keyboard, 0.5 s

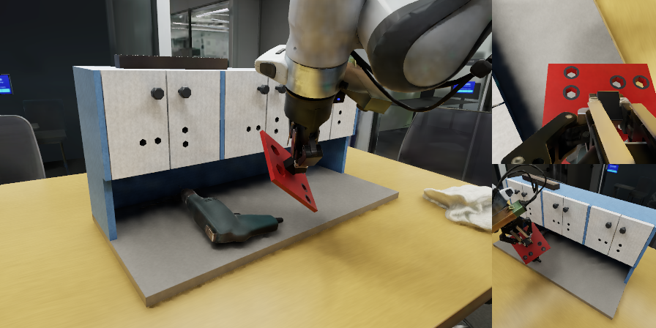R 105 182 569, 4 89 45, 13 45 -88, 21. Camera 360, 1 31 95, 100 -3 0

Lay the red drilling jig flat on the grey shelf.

> d26 f26 w34 i2 q13 l15 x21
